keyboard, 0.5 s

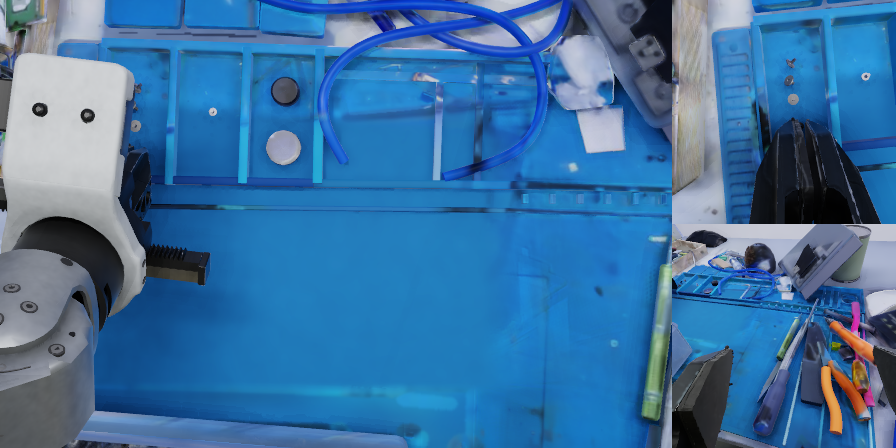R 208 363 -190, -24 28 93, 97 4 24, 80. L -119 483 41, 6 85 53, 99 1 -12, 3. Camera 497, -2 100 1, 100 2 0

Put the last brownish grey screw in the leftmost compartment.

L> f3 w1 z10
